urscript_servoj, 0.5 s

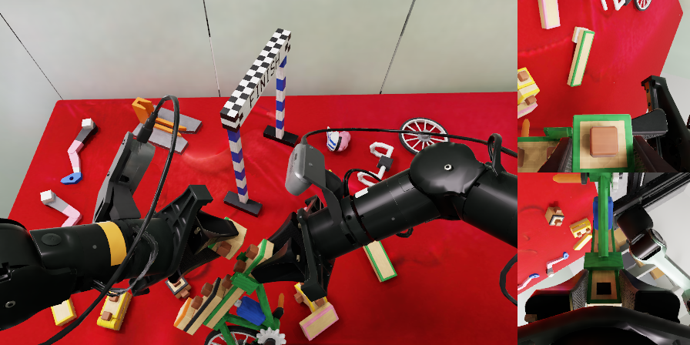R joints 35 81 -50 66 58 -68, 155 3 248, -19 82 -54, -85 13 51, 31. L joints -50 60 -48 -8 36 -78, 174 59 283, 32 -68 -66, 35 -56 75, 31. Camera 13 -3 693, 52 3 -85, -1 -100 -4
servoj([0.6151, 1.4217, -0.8672, 1.1432, 1.0150, -1.1932]) # right
rq_move(175) # right
servoj([-0.8668, 1.0509, -0.8438, -0.1394, 0.6277, -1.3594]) # left
rq_move(176) # left

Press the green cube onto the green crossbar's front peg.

rq_move(255) # right
servoj([-0.9563, 1.0638, -0.8329, 0.0111, 0.5849, -1.5493]) # left
rq_move(255) # left
